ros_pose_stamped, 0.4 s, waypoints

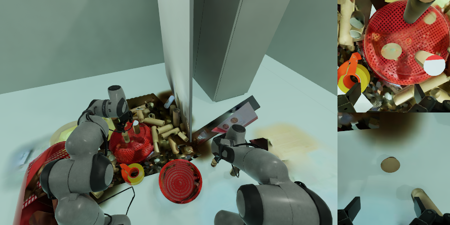R 420 -353 178, 0 0 -100, 42 -91 0, 88. L 598 309 313, 0 0 -100, 93 -37 0, 88. Camera -78 8 1180, 69 1 -73, 0 -100 -1
right_pose: {position: {x: 0.4201, y: -0.3526, z: 0.1775}, orientation: {x: -0.977, y: -0.214, z: 0.002, w: 0.000}}
right_gripper: {position: 0.0884}
left_pose: {position: {x: 0.5983, y: 0.3089, z: 0.3127}, orientation: {x: 0.828, y: 0.561, z: 0.001, w: 0.001}}
left_gripper: {position: 0.0883}

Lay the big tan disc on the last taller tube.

finished: true
